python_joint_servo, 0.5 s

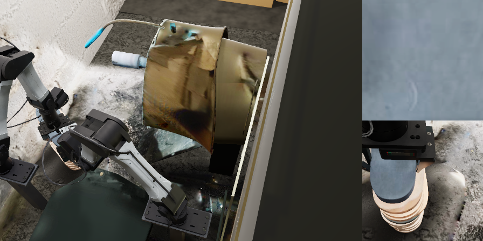R joints 75 135 58 39 22 14, 196 156 318, 56 60 -57, 75 -66 3, 97. L joints -5 130 41 -1 -3 -54, 256 295 212, 1 5 -100, 76 -65 -3, 82. Camera -325 -416 1410, 55 16 -82, 28 -96 0
right.servo_j([1.304, 2.349, 1.008, 0.685, 0.391, 0.242])
right.gripper.move(0.097)
left.servo_j([-0.093, 2.275, 0.720, -0.009, -0.048, -0.951])
left.gripper.move(0.082)

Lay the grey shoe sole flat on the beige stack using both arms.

right.servo_j([1.302, 2.308, 0.990, 0.655, 0.367, 0.264])
right.gripper.move(0.098)
left.servo_j([-0.087, 2.412, 0.763, 0.099, -0.040, -0.990])
left.gripper.move(0.047)
